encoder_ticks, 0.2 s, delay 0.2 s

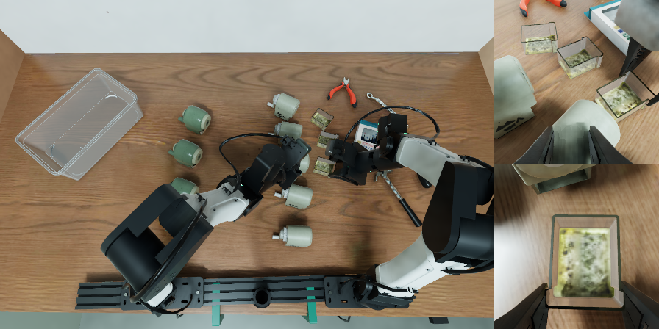R joints -9 109 57 -35 -33 -81, 327 -211 31, 15 54 -83, 95 -30 -2, 47. L joints -45 108 47 29 5 2, 338 -91 89, 57 -64 -52, -75 -66 0, 24. Camera 57 31 795, 35 1 -94, 0 -100 -1
1945,3286,2697,1647,1672,1129,47,1535,3280,2586,2381,2100,2070,24

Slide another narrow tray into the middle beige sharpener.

1962,3310,2701,1652,1659,1133,35,1535,3297,2569,2364,2100,2070,25
